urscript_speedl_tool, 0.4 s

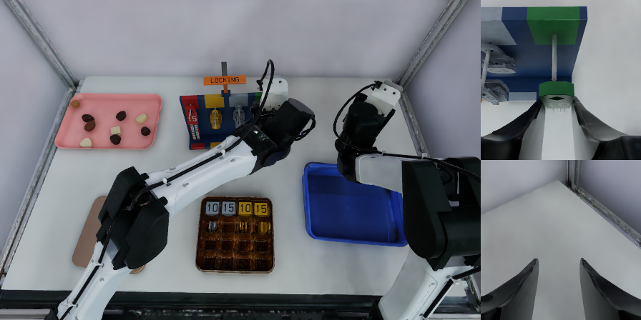R 351 598 488, 60 11 79, 80 0 -60, 37. L 64 595 451, -5 45 89, 100 -1 6, 26. Camera 737, 0 87 49, 100 0 0

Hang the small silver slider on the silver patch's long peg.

speedl(in_tool([0.000, 0.000, 0.000, 0.00, 0.00, 0.00]), a=5) # right
rq_move(149) # right
speedl(in_tool([0.003, 0.000, 0.006, 0.00, 0.00, 0.00]), a=5) # left
rq_move(255) # left
